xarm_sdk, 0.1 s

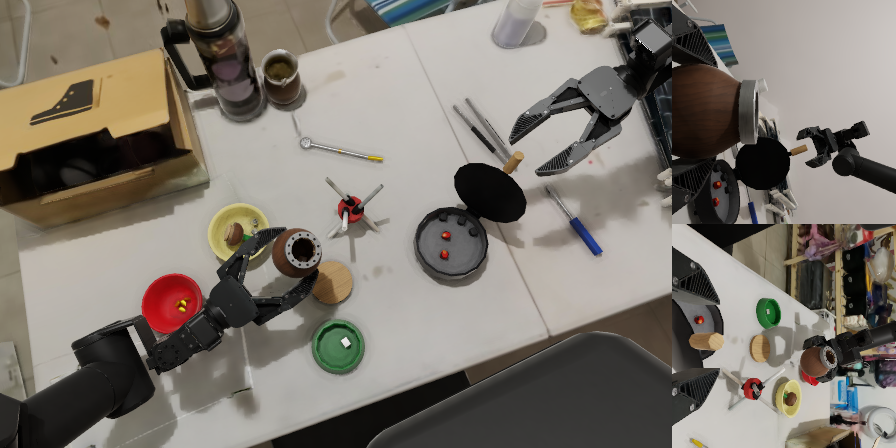R 379 -314 232, -21 86 -46, 98 20 -7, 59. L 363 53 160, 34 -94 4, -89 -33 -30, 80. Camera 166 63 862, 30 -10 -95, -32 -95 0
right.set_servo_cartesian([378.8, -313.6, 231.5, -171.2, -62.2, 93.5])
right.set_gripper_position(464)
left.set_servo_cartesian([362.5, 53.5, 159.9, -82.8, -72.4, -167.0])
left.set_gripper_position(626)

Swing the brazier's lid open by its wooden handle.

right.set_servo_cartesian([381.5, -323.8, 234.6, -172.0, -62.1, 94.3])
right.set_gripper_position(475)
left.set_servo_cartesian([362.5, 53.5, 160.0, -83.0, -72.3, -166.8])
left.set_gripper_position(302)
